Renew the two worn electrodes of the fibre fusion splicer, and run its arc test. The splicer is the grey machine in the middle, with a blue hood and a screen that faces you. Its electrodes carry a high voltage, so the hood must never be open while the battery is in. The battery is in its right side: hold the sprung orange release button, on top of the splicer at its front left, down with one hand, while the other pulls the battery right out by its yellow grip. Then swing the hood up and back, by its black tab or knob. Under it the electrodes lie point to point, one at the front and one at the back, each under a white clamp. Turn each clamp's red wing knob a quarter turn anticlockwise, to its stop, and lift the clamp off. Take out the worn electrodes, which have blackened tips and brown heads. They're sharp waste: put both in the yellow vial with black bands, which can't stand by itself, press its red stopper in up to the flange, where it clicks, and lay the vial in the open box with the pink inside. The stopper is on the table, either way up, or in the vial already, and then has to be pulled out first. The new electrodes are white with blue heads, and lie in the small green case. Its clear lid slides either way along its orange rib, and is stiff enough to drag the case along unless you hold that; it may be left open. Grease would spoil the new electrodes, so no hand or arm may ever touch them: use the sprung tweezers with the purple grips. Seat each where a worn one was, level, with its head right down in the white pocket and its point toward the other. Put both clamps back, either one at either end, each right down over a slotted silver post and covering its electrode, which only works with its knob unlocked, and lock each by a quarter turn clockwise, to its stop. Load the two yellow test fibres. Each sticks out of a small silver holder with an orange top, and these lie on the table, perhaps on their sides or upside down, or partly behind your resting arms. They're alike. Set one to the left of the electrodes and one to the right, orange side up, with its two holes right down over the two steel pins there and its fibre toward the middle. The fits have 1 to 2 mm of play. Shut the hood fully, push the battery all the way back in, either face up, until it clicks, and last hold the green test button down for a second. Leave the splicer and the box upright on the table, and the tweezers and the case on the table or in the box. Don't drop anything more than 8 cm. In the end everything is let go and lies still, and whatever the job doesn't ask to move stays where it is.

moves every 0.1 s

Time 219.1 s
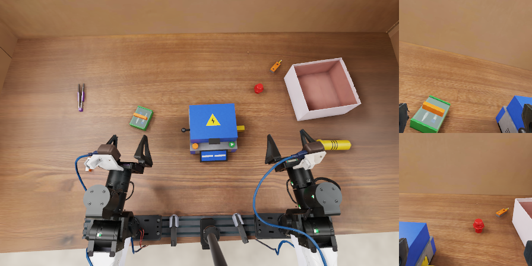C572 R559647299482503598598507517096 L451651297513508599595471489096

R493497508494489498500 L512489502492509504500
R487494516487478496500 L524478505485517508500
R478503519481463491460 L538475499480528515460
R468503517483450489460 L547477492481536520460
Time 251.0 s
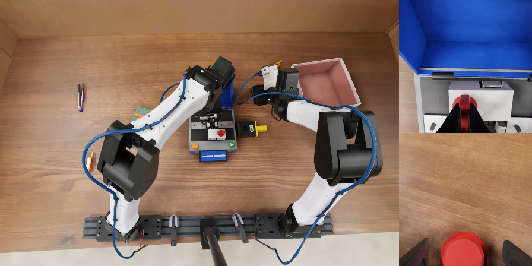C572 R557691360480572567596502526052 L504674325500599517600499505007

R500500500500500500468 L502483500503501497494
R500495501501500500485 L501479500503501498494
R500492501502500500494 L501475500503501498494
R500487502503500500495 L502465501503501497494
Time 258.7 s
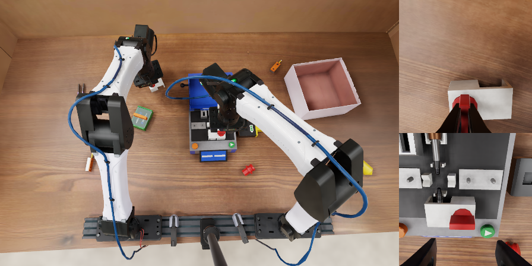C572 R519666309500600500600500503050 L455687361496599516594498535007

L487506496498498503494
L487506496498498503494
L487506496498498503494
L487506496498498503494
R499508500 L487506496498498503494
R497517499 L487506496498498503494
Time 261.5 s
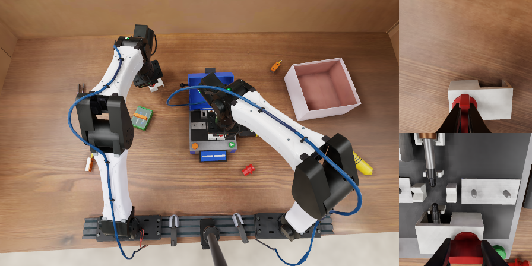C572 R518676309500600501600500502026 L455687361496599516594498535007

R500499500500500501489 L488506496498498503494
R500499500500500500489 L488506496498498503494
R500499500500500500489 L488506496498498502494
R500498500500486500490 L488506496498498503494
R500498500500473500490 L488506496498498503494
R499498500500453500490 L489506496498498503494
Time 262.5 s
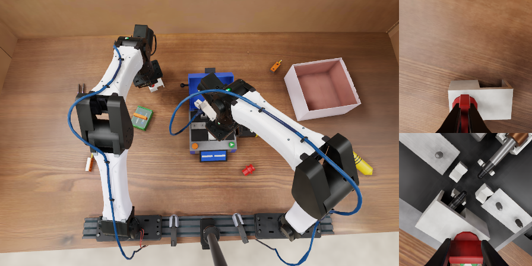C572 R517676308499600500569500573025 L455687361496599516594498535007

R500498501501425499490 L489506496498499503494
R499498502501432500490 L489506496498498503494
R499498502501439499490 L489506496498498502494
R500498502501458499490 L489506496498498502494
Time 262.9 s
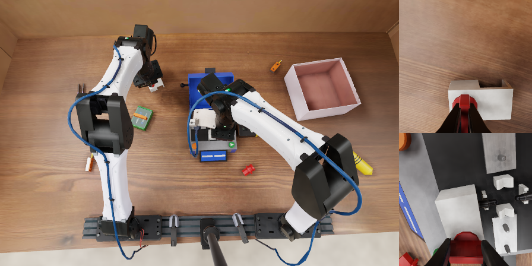C572 R517676308499600499512501599025 L455687361496599516594498535007

R499498503501475500490 L489506496498499503494
R499498503501487500490 L489506496498499503494
R499498503501493500490 L489506496498498502494
R500498503501496500490 L489506496498498502494
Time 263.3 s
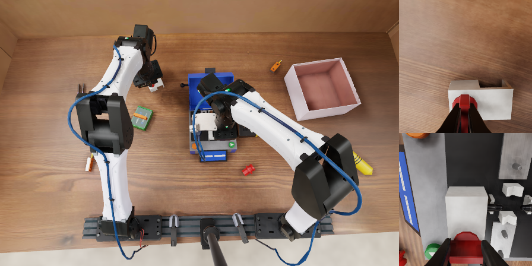C572 R517676308499600499498501600025 L455687361496599516594498535007

R500498503 L489506496498499502494
R500498503 L489506496498499503494
R499498503 L489506496498499503494
R499498503 L489506496498498502494
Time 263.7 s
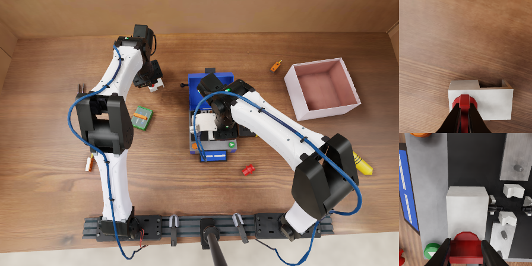C572 R517676308499600499496501600025 L455687361496599516594498535007

R500498503 L489506496498498502494
R500498503 L489506496498498503494
R499498503 L489506496498499502494
R499498503 L489506496498499502494
R500499502 L489506496498499503494
R499499502 L490506496498498502494
L490506496498498502494
L489506496498499502494
L490506496498499502494
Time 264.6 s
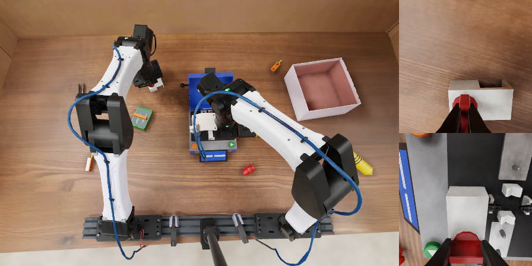C572 R517675308499600500495500600025 L455687361496599516594498535007

L490506496498499502494
L490506496498498502494
R498490504502500502490 L490506496498498502494
R495480508505500504490 L490506496498499502494
R495477507505500504490 L490506496498499502494
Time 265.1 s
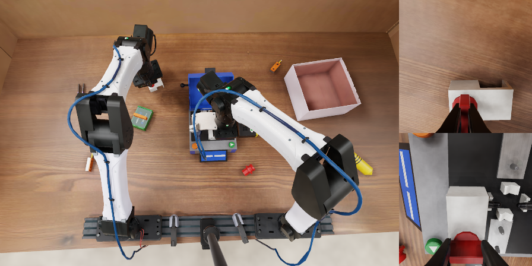C572 R517673308499600499495501600025 L455687361496599516593498535007

R495476507505500504490 L490506496498499502494
R495468506505500504490 L490506496498499502494
R496461505505500504490 L490506496498499502494
R509447509502508503490 L490506496498498502494
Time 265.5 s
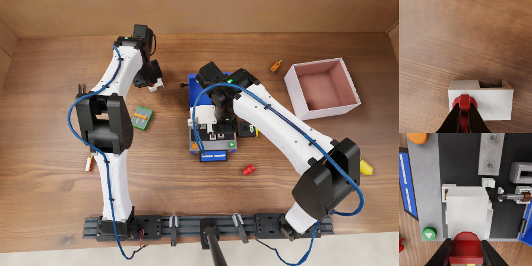C572 R516664311499600503496497600025 L455687361496599516593498535007

R520438516500517502490 L490506496498498502494
R537453537501528503490 L490506496498499502494
R549481552499535502490 L490506496498499502494
R559512554493539500490 L490506496498499502494
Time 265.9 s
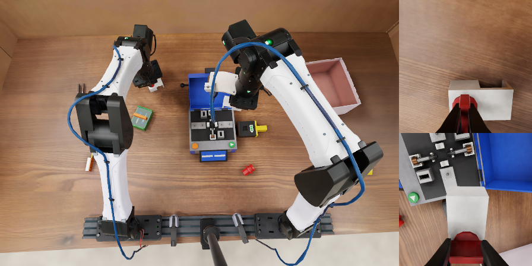C572 R530647324498600508525493597025 L455687361496599516593498535007

R560524554492539500490 L490506496498499502494
R551540546493539501490 L490506496498499502494
R544552540494539502490 L490506496498499502494
R527568524494538503490 L490506496498499502494
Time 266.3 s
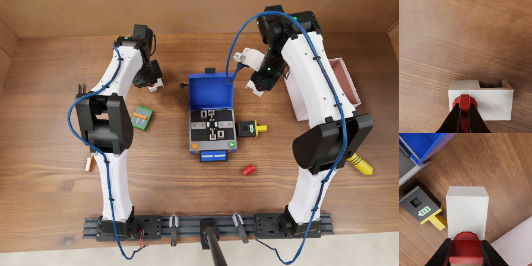C572 R549658342501600505562495579025 L454687361496599516593498536007

R515578512494537503490 L490506496498499502494
R505574496492530503490 L490506496498499502494
R501568488490524503490 L490506496498499502494
R498552486491515503490 L490506496498499502494
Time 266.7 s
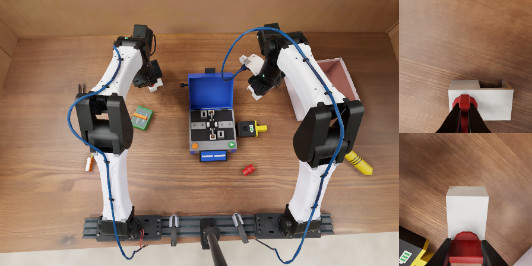C572 R552677346502600504581496558025 L454687361496599516593498536007

R498541487492509503490 L490506496498499502494
R498532488494505503490 L490506496498499502494
R498528488494503502490 L490506496498499502494
R499525487493502502490 L490506496498499502494
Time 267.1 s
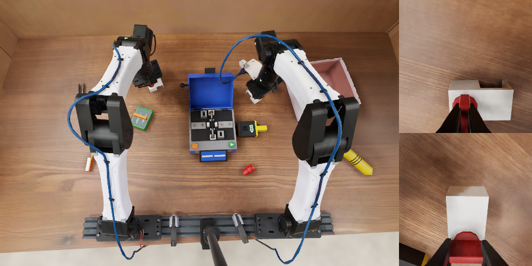C572 R552683346502600504584497554025 L454687361496599516593498536007

R499523487494502502490 L490506496498499502494
R499522488494502502490 L490506496498499502494
R499520487493502502490 L490506496498499502494
R498517488494501503490 L491506496498499502494
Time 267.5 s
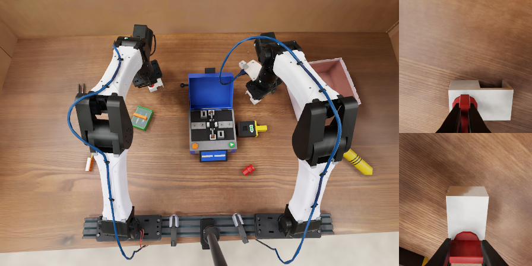C572 R552684346502600504584497554025 L454687361496599516593498536007

R498517488494501503490 L490506496498499502494
R498517488494501503490 L491506496498499502494
R499517488494501502490 L491506496498499502494
R499514490495501502490 L491506496498499502494
R498509494497501502490 L491506496498499502494
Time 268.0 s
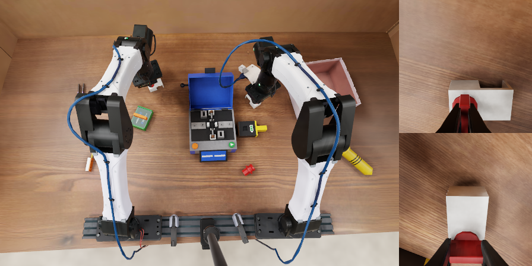C572 R552688343501600499584499554025 L454687361496599516593498536007

R498504497 L491506496498499502494
L491506496498499502494
L491506496498499502494
L491506496498499502494
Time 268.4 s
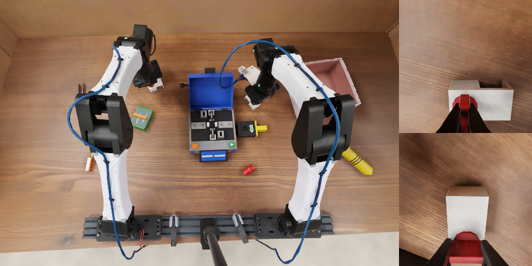C572 R552688343500600498585501553025 L454687361496599516593498536007

L491506496498499502494
L491506496498499502494
L491506496498499502540
L491506496498499502540
L492503498499499502525
hold
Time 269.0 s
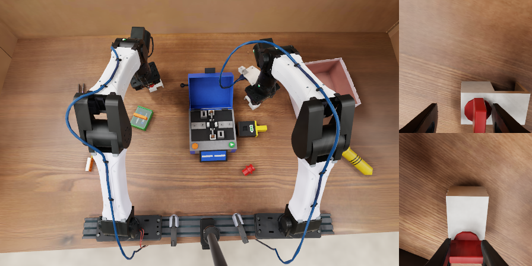C572 R552688343500600498585501553025 L452689359495599514593500537046

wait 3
L501492504502500501500
L501486507504500500500
L501481509505500500500
L502475510507501500500
L502473510507501500500
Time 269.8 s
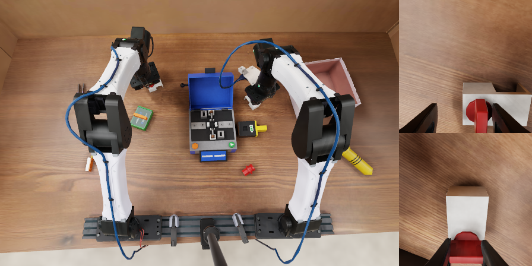C572 R552688343500600498585501553025 L451689360493599514593501537046

L503471509506501499500
L504465509506501499500
L505459510507501498500
L505450511508501498500
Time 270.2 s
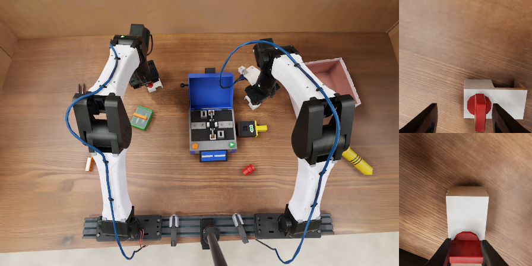C572 R552688343500600498585501553025 L450685359492599513593503538046

L506443509507501497500
L503440495506491496500
L499443482504482496500
L494463461500467494500
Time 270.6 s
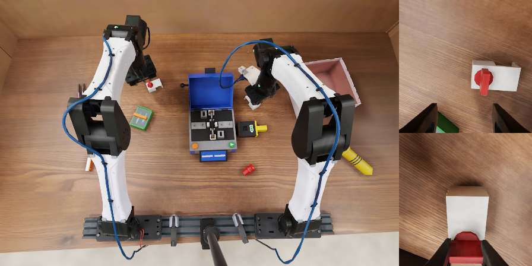C572 R552688343500600498585501553025 L450675355491599509589504545046

L490480449500457493500
L488496440498450491500
L489503441498447489500
L494505454500453489540
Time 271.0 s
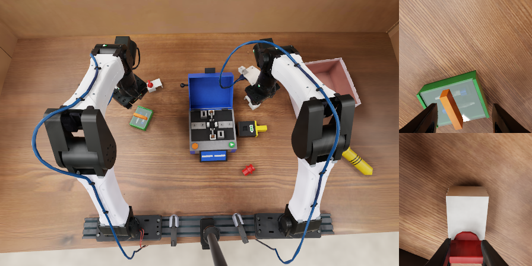C572 R552688343500600498585501553025 L443679334492600496560508580057

L500506468502461489540
L507505486504475491528
L510505496504485493510
L511497503505492494505
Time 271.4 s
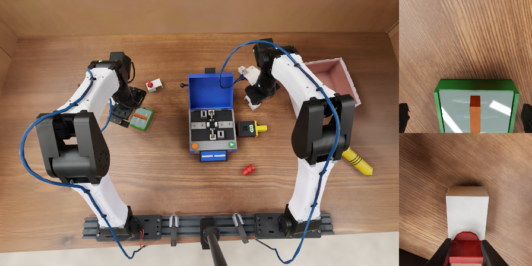C572 R552688343500600498585501553025 L442685327496600494538508592095

L510491504505496494500
L510489504505497494500
L509489504505498495500
L509488504505498495500
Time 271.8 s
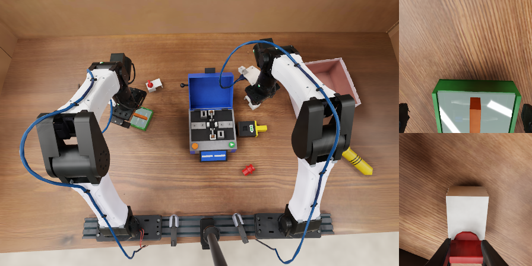C572 R552688343500600498585501553025 L442686327496600494537507593095

L509487504505498495500
L508487504504499496500
L505491503503499497500
L503496502
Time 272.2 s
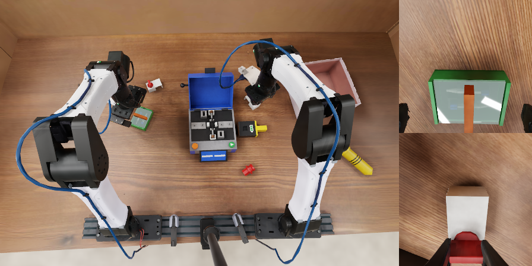C572 R552688343500600498585501553025 L444683328500600497535502594095

L502498501
L501499501
hold
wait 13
L499509502
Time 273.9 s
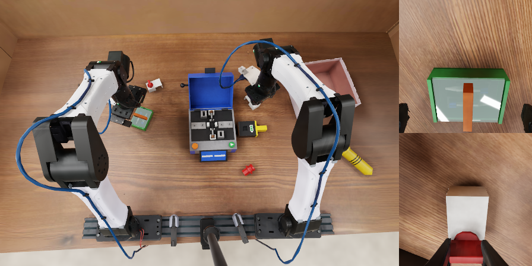C572 R552688343500600498585501553025 L444683328501600498535502594095

L499520503
L499526501
L500533493497501500500
L500534488494501500500
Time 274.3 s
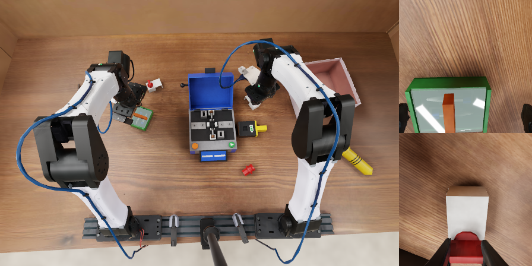C572 R552688343500600498585501553025 L444685332501600505535495594095

L500532486493501500500
L500529487493501500500
L500527487493501500500
L500525487493501500500
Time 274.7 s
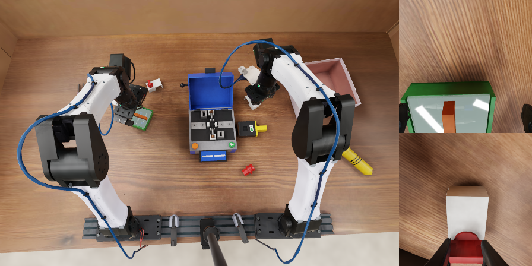C572 R552688343500600498585501553025 L444687332501600506535494594095

L500524487493501500500
L500524487493501500500
L500524487493501500500
L500524487493501500500
L500523487493501500500
L500523487493501500500
L500523487493500500500
L500513494496501500500
L500502500499501500500
L500497500
L500492500
L500480500
L500468502
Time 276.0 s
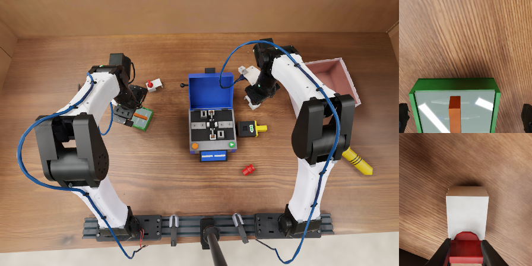C572 R552688343500600498585501553025 L444685331501600502535498594095

L499478499499501500500
L499492496498501499500
L499499495
L499500496
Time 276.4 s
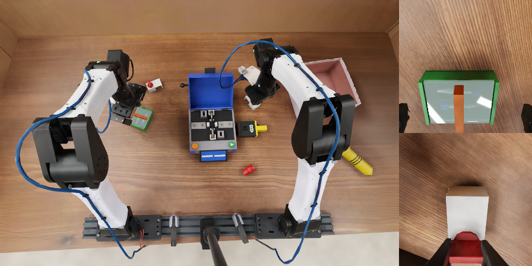C572 R552688343500600498585501553025 L444682330501600501535499594095

L499500497
L499500497
L499500497
L499500497
L499499498
hold
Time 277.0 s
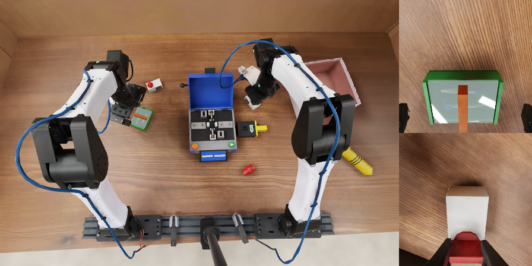C572 R552688343500600498585501553025 L444682329501600500536500593095

hold
hold
hold
L500510500
L500521499
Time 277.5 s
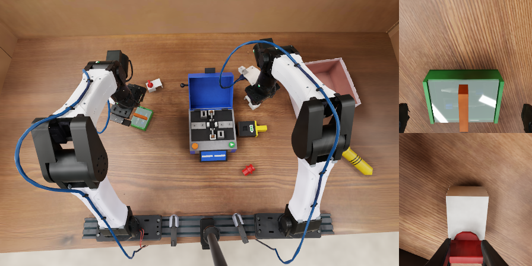C572 R552688343500600498585501553025 L444683330502600501536499593095

L500527497
L501531492496500500500
L501528493495499501500
L500527492495499501500
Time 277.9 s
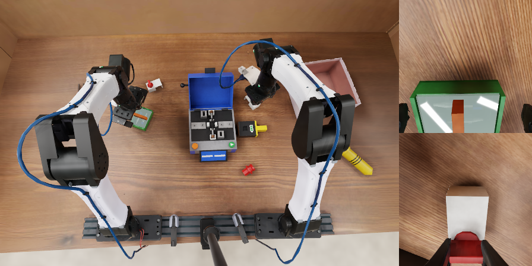C572 R552688343500600498585501553025 L444688330502600502536498593095

L500522493496499501500
L500519493497500501500
L500516493497500501500
L500515492496499501500
